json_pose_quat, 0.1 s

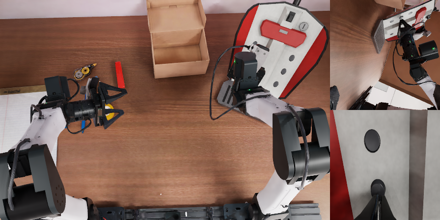R 484 -271 95, 77 -36 -53, -46 -89 -5, 3. L 327 146 153, 27 -91 -30, 31 -21 93, 93. Camera 18 25 913, 35 -1 -94, -3 -100 0
{"right": {"position": [0.484, -0.271, 0.095], "rotation": [0.092, 0.846, -0.219, 0.477], "gripper": 0.003}, "left": {"position": [0.327, 0.146, 0.153], "rotation": [0.592, 0.778, 0.210, 0.015], "gripper": 0.093}}

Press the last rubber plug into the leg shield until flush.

{"right": {"position": [0.493, -0.275, 0.087], "rotation": [0.091, 0.854, -0.211, 0.467], "gripper": 0.004}}
